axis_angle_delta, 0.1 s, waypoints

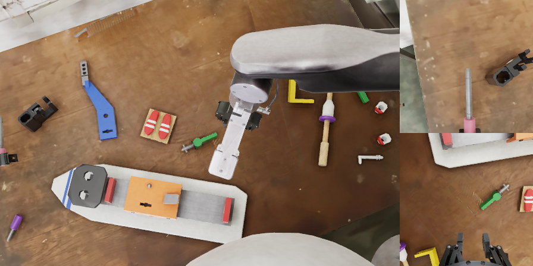R 358 -176 152, 1 5 -100, 71 71 4, 31. L 531 315 65, 23 -11 -97, -29 -96 5, 18. Camera 154 5 979, 25 -12 -96, -44 -90 0

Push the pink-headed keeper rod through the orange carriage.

right position: 0.1 0.0 0.1; rotation: -0.61 -0.56 0.56 0.2; gripper: 3.2
left position: -3.0 1.2 1.9; rotation: -0.65 -0.26 0.71 6.4; gripper: 0.0
